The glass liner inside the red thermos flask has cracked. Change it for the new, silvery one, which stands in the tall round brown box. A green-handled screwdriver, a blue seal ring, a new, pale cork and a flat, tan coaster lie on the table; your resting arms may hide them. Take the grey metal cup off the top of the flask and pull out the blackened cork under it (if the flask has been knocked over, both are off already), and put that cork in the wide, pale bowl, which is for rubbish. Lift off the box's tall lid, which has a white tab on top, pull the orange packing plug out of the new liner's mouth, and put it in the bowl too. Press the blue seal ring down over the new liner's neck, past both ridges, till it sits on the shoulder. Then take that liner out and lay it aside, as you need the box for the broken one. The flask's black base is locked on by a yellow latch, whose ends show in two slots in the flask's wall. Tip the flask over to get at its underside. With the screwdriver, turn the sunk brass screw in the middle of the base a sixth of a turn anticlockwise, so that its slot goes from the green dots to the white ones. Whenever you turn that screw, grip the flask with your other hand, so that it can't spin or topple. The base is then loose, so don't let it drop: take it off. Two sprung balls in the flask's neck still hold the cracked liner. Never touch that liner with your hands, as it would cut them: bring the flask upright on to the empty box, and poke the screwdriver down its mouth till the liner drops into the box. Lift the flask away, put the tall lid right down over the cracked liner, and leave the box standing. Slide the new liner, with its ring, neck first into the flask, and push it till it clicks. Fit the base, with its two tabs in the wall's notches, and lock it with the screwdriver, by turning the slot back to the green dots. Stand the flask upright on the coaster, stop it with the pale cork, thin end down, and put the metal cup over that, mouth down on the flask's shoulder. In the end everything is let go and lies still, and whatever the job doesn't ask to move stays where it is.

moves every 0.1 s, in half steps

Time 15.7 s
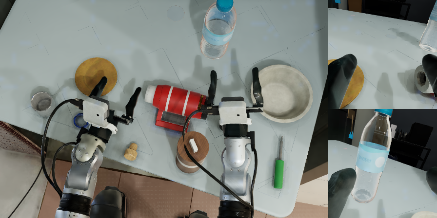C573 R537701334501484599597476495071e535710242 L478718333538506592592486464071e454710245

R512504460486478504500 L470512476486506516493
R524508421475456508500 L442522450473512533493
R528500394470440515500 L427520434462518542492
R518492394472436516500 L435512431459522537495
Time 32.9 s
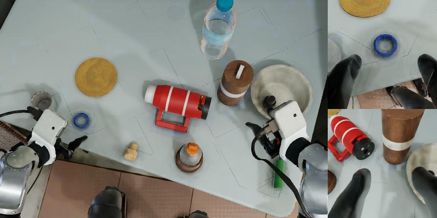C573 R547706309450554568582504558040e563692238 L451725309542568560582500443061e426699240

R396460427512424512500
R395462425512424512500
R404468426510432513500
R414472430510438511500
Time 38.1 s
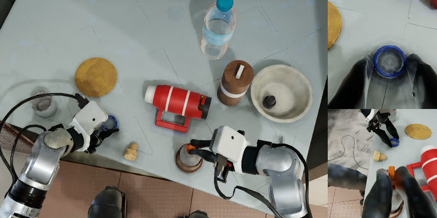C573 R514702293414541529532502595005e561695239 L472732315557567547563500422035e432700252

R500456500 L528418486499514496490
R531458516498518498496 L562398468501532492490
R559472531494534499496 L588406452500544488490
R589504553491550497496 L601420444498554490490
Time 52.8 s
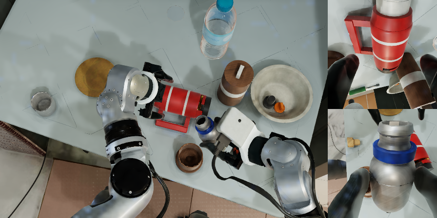C573 R524703301435564541555502584044e564685244 L503715322542590514525474593067e488671272

R558562523455510442490
R560564525454512440490
R562568525456512440490
R562570525458512440490
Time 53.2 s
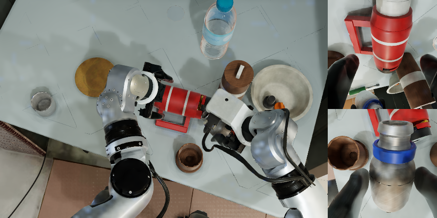C573 R531714305463590522557503582044e560676257 L503715322542590514525474593067e488671272

R562570523463512443490
R560566523468510446490
R549556519478510461490
R541544516490508473490
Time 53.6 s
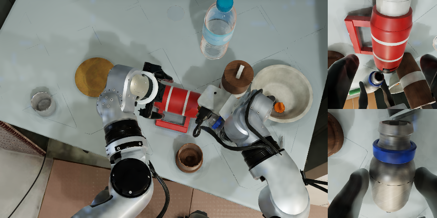C573 R537726307489599503559504581044e550674266 L503715322542590514525474593067e488671272

R530526512498508486490
R518516509503506493490
R513504508504504497490
R509496509
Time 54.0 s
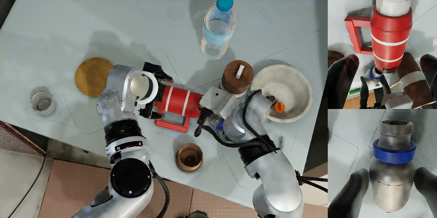C573 R539729308492600502560503580044e548676267 L503715322542590514525474593067e488671272

R509496509
R509496509504504497490
R509496509504504497490
R507496507
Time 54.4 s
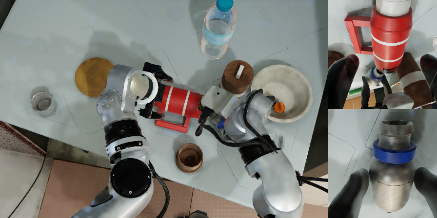C573 R540729308493600503560502580044e548676267 L503715322542590514525474593067e488671272

R503498504
hold
hold
hold
hold
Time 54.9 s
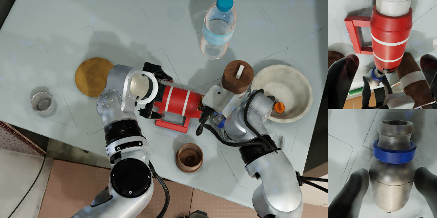C573 R540729308493600503561501579044e548676267 L503715322542590514525474593067e488671272

R500498500500500500514
R500498500500500500513
R500498500500500500509
hold
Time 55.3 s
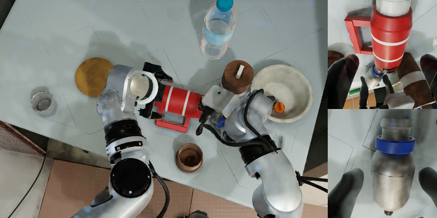C573 R540729308493600503561501579055e548676267 L503715322542590514525474593067e488671272

hold
hold
R502474500
R504450497
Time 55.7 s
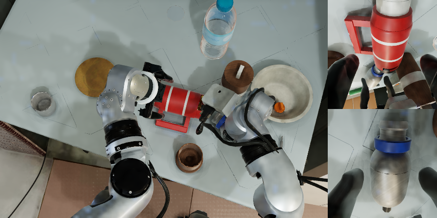C573 R540726309493600505561500579055e550675265 L503715322542590514525474593067e488671272

R529444479510500513500
R553452462522502527500
R565468448535502543491
R553478449546496552491
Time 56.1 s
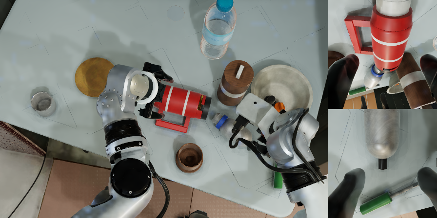C573 R554721300480597516565501576050e563673252 L503715322542590514525474593067e488671272

R540482459552506549490
R528474473557516542494
R516474483556530534500
R514476484553540528500
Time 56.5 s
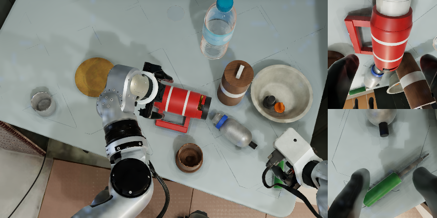C573 R562723290466583544576497565042e571674229 L503715322542590514525474593067e488671272

R506476489550546525500e503456415
R507474491550550523500e497448430
R503476493550556521500
R503480491548560521500
